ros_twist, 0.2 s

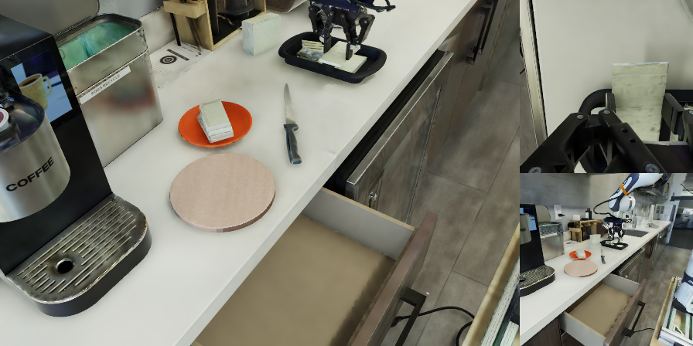R 553 -226 285, 0 -1 -100, 100 6 0, 48. Camera 108 590 790, 47 -56 -68, -79 -61 -5

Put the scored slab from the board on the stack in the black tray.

twist: {linear: {x: 0.007, y: -0.172, z: -0.043}, angular: {x: 0.00, y: 0.00, z: 0.00}}
gripper: {position: 0.009}
